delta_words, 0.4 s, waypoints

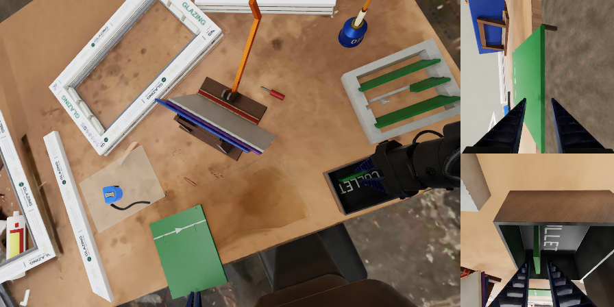R 195 634 -8, -40 91 -8, 36 7 -93, 27. L -256 679 -369, 2 40 92, 15 90 -40, 38. Camera 692, -22 97 8, 98 22 0

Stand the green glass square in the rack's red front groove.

R right 16 up 31 away 20 tipaway 3 tipright 1 open 1 L left 1 down 6 away 26 tipaway 1 tipleft 1 close 16
